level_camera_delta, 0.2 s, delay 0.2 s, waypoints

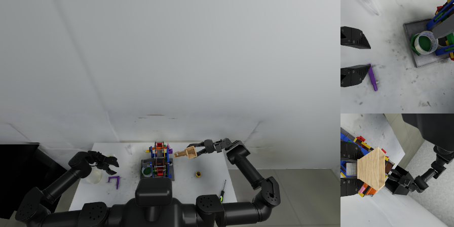R 133 875 448, -91 40 -10, -31 -50 81, 30. L -386 1099 417, 27 96 8, -19 14 -97, 37. Camera 1232, 2 74 67, 100 -2 0

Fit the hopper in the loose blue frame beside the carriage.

R507536501479506507470 L462543487490479504499
